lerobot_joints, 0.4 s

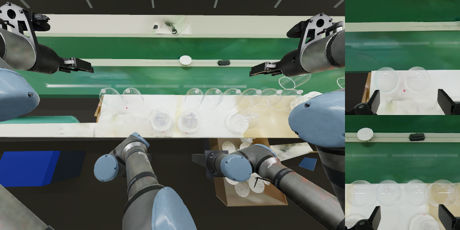R joints -72 -54 -112 -78 81 15, 376 -369 405, 46 -3 -89, 0 -100 3, 88. L joints -46 -52 -110 -86 70 41, 371 353 425, 49 0 -87, -1 -100 0, 88. Camera 71 -1 755, 33 0 -94, 0 -100 1
{"right_j1.pos": -71.9, "right_j2.pos": -54.1, "right_j3.pos": -112.2, "right_j4.pos": -78.0, "right_j5.pos": 80.5, "right_j6.pos": 15.0, "right_grip.pos": 100, "left_j1.pos": -45.5, "left_j2.pos": -52.1, "left_j3.pos": -109.7, "left_j4.pos": -86.2, "left_j5.pos": 69.8, "left_j6.pos": 40.7, "left_grip.pos": 100}

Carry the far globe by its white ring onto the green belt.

{"right_j1.pos": -68.1, "right_j2.pos": -52.3, "right_j3.pos": -113.8, "right_j4.pos": -78.8, "right_j5.pos": 79.1, "right_j6.pos": 18.1, "right_grip.pos": 86, "left_j1.pos": -45.8, "left_j2.pos": -51.9, "left_j3.pos": -110.6, "left_j4.pos": -86.7, "left_j5.pos": 68.6, "left_j6.pos": 44.0, "left_grip.pos": 54}
